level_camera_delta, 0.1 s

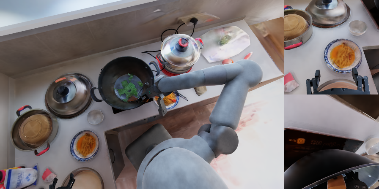R -17 783 227, -45 89 0, -63 -31 -71, 21. L -376 726 -188, -20 58 79, 96 -2 26, 70. Camera 931, 0 95 31, 100 0 0

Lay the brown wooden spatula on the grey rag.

R501470499500500499479
